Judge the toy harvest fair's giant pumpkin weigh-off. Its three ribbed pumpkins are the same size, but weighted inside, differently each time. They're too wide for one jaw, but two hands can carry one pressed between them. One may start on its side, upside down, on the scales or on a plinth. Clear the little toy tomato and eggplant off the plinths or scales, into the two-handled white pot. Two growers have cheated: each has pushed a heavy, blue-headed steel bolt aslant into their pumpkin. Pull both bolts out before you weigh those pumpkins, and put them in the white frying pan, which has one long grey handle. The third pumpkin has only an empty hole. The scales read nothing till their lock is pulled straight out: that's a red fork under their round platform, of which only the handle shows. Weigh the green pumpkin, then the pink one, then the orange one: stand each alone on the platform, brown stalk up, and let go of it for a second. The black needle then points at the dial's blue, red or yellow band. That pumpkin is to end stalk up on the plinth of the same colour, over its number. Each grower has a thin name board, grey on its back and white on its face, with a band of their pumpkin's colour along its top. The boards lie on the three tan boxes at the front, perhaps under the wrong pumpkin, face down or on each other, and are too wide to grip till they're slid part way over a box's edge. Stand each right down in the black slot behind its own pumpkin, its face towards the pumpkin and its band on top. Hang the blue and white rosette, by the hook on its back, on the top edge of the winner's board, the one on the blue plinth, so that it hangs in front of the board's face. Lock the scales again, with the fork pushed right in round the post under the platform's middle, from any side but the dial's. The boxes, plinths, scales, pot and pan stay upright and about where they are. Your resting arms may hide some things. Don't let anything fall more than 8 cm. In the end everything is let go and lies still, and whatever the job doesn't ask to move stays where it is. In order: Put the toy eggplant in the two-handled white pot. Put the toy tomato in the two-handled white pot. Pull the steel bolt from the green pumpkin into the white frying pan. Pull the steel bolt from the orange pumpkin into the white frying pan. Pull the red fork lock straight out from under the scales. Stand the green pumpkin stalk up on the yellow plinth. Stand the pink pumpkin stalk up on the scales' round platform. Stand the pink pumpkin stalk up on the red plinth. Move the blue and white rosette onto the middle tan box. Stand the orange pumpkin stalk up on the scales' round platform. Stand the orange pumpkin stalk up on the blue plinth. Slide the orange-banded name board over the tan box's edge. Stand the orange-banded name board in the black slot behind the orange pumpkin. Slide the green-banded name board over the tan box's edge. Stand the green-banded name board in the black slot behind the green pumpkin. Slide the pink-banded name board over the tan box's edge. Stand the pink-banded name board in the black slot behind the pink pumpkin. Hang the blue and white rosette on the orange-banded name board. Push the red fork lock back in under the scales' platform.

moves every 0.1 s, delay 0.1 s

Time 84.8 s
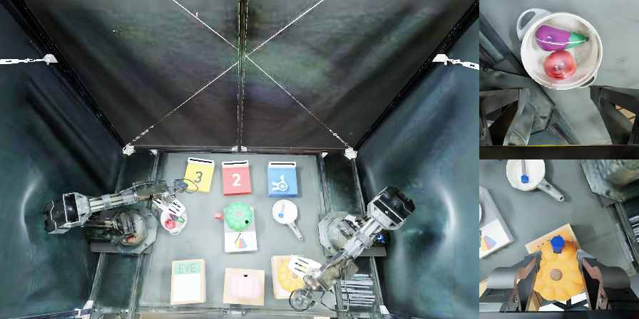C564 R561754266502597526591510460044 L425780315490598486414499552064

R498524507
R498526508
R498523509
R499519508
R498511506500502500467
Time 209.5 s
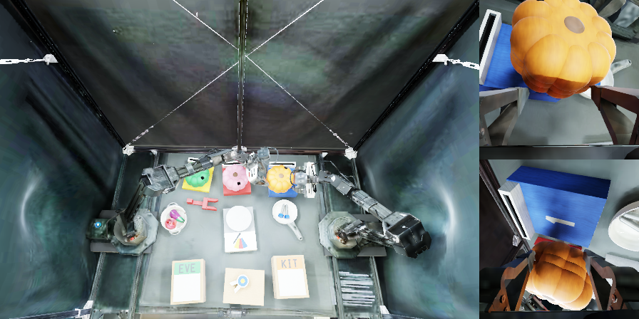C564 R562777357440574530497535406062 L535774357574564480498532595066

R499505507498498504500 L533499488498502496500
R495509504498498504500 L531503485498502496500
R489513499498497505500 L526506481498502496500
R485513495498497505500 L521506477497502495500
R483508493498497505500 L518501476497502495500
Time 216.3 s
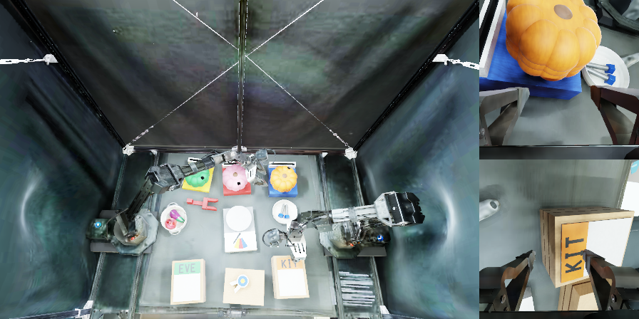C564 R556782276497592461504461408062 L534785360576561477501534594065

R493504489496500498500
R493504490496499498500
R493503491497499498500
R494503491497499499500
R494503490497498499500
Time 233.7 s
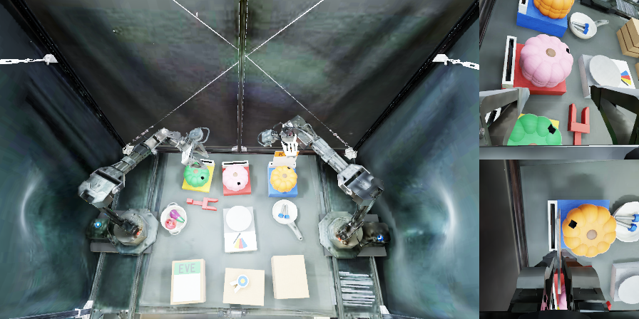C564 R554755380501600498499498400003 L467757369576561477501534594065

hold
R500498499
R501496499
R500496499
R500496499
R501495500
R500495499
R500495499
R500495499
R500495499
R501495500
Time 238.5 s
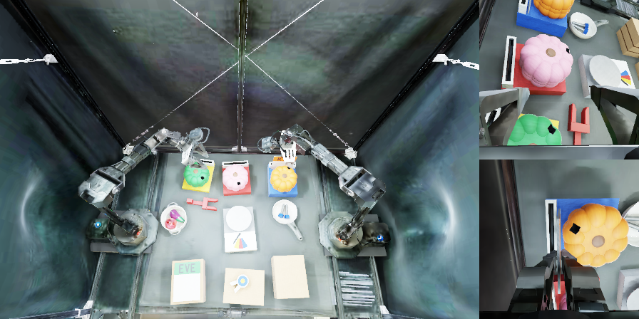C564 R554765379500600500498500400003 L467757369576561477501534594065

R500483501
R499477503
R500477505
R500479506
R502484509
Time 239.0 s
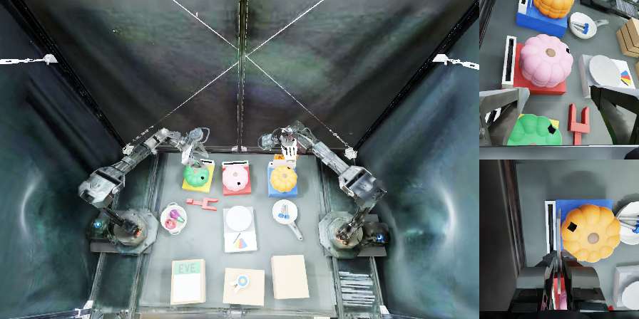C564 R554759379500600499499499400003 L467757369576561477501534594065

R504488512
R504492512
R505495513
R504498510
R503500507
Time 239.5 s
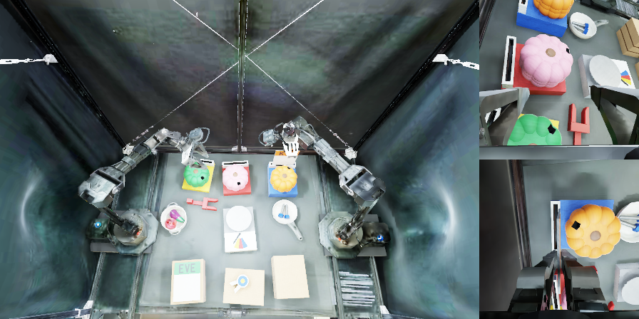C564 R555755382500600500499500400003 L467757369576561477501534594065

R501500506
R501500505
R501501505
R501501505
R501501505
R501501505
R501501505
R501501505
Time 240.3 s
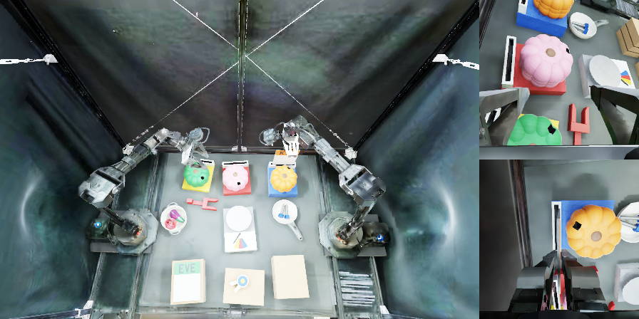C564 R555755382500600500499500400003 L467757369576561477501534594065

R501501504
R501500503
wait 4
R500501501
R499502501
R500503501
R500502500
hold
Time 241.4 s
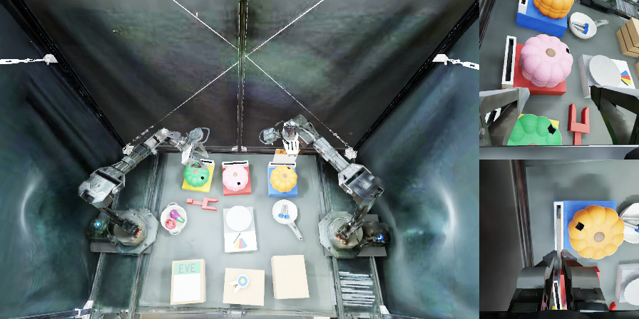C564 R555755383500600500499500400003 L467757369576561477501534594065

R500504499
R500506499
R500508499
R501511498
R501511498
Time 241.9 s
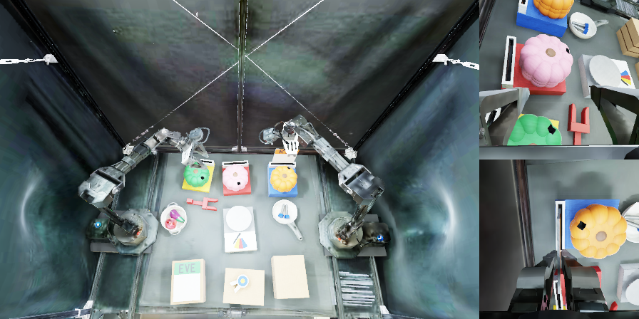C564 R555756384499600501499501400003 L467757369576561477501534594065

R502511498
R502512497
R501512497
R502512497
R502513498
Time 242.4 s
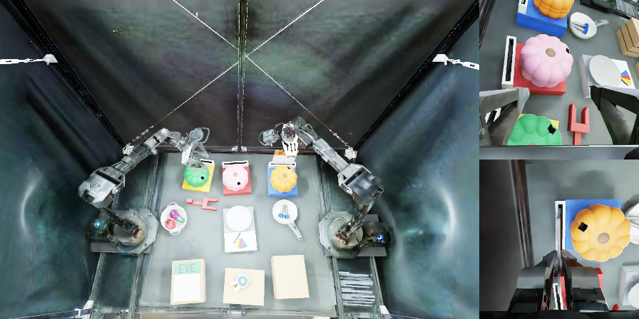C564 R555759384499600501499501400003 L467757369576561477501534594065

R501512498
R502512498
R502512498
R502512497
R502512498
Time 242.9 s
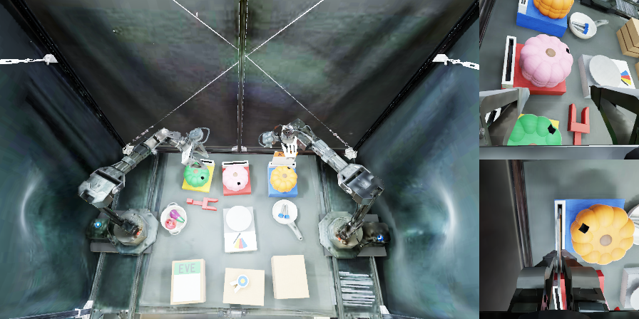C564 R554763384499600501499501400003 L467757369576561477501534594065

R502512498
R502512498
R502512497
R503512498
R500500500500500500497
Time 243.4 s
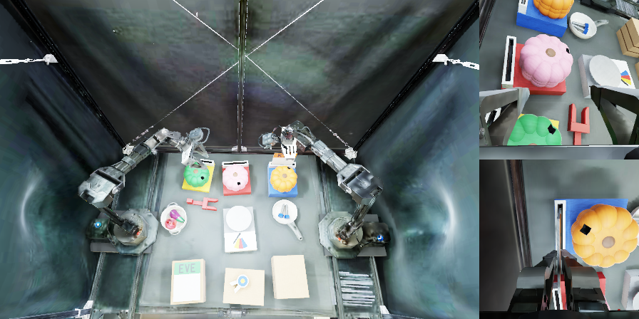C564 R554765384498600501499501400003 L467757369576561477501534594065

R500500500
hold
hold
hold
R500501500500500500517 L496505481499501504500
R500501500500500500517 L493510461498503508500
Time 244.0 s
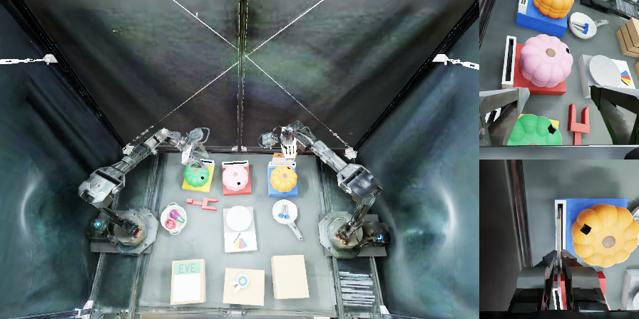C564 R554765384498600501499501400005 L467758368576561477501535594065

R500500500500500500512 L490513440498505513500
L488515430499506515500
R500493499 L486518426499507516500
R500486499 L485519425499507516500
R501478500 L485521425498506517500
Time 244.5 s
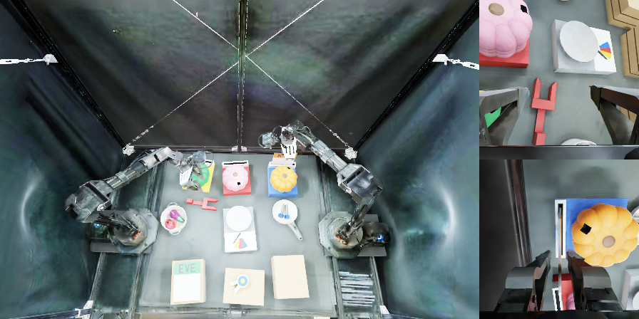C564 R554764384498600501499501400019 L462764341560574469500539592065

R501473500 L485521426499506517500
R500473499 L485522426499507517500
R501474499 L484522427499507517500
R501482499 L484522427498507517500
R501490499 L485521428498507516500
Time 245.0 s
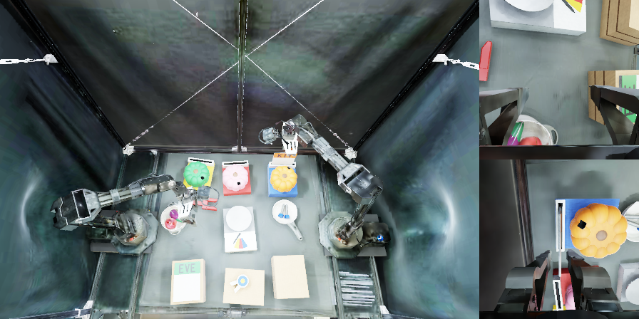C564 R554756384499600500499500400019 L456773307536585461497543590065

R501494499 L485521431499507516500
R501495499 L486521434499507515500
R500495499 L488520440499506514500
R500495499 L488519446499505513500
R500495499 L492514458500504510500
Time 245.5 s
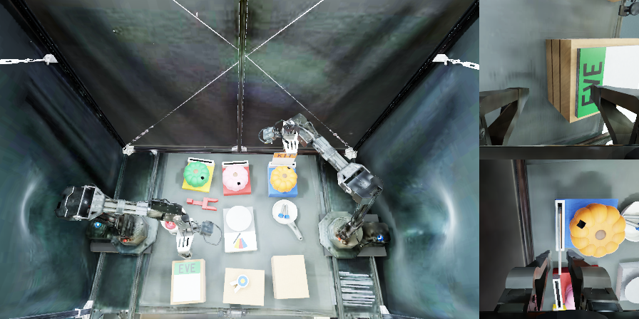C564 R554755384499600500499500400019 L450781277511589455496545589065

R500495499 L496510465500503508500
R500495499 L500506480500502504500
R500495499 L503503492
R500497500 L505500500
R500498500 L505500501
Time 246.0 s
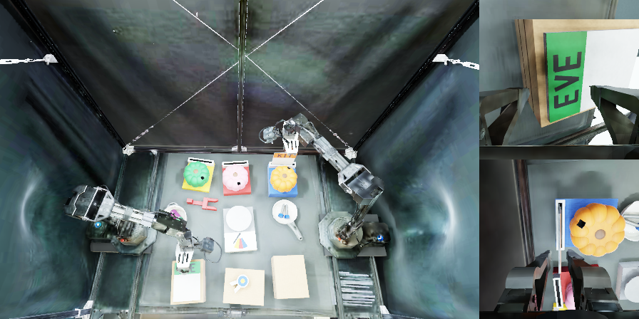C564 R554754384498600501499501400019 L447784266501589454495546589065

L504500501
L503500501
L504500501
L504500501
L504500501
L504500501
L504500501
L504500501
L503500501
hold
L502500501
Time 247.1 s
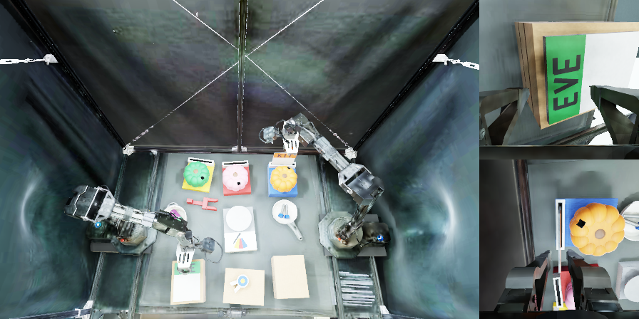C564 R554754384498600501499501400019 L448784266502589455495545589065

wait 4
L500504501
L500509502
L499514503
L497517503
L496518504
L496518504
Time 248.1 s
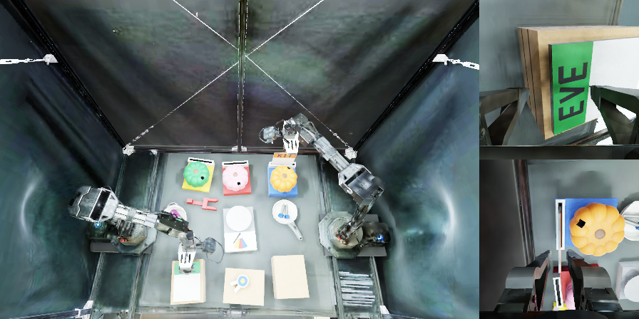C564 R554754384498600501499501400019 L449787266503589455495546589065

L496515504
L495513504
L495510505502500503500
L494509505502500503500
L494508505502500503500
L494507505502500503500
L494507510502500503500
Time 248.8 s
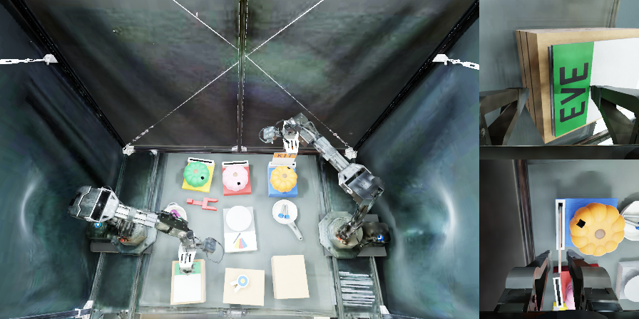C564 R554753384498600501499501400019 L450788266504588453496547588066

L494507514502501502500
L494507521502501502500
L494508524502501502500
L494508521502500502500
L493510520502500502500
